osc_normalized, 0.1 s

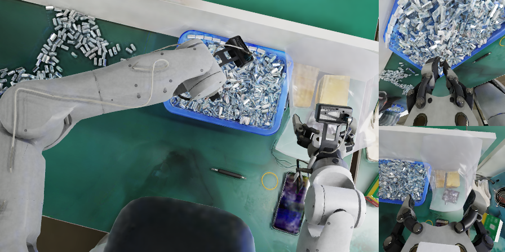R 464 -247 213, 83 11 -54, 13 -99 0, 121. L 490 22 152, 16 -9 -98, -70 -72 -5, 6. Camera 183 -5 1266, 18 4 -98, 24 -97 0

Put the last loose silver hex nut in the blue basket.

[0.000, 0.000, 0.000, 0.000, 0.000, 0.000, -1.00, 0.028, -0.003, -0.004, 0.002, -0.013, -0.001, 1.00]
